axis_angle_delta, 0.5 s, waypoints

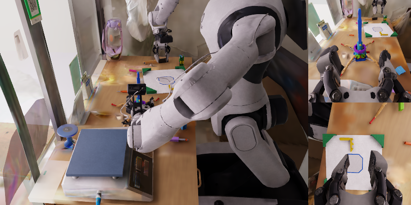R 292 -323 162, -15 60 -78, 98 22 -2, 44. L 365 131 206, 16 -98 -9, -99 -17 0, 81. Camera 245 1013 825, 6 -81 -58, -100 -7 0

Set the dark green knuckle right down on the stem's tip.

right position: -7.5 -17.5 -3.4; rotation: -0.97 -0.23 -0.07 24.7; gripper: 4.5
left position: 0.0 0.0 0.1; rotation: -0.44 -0.90 -0.07 0.1; gripper: 8.2
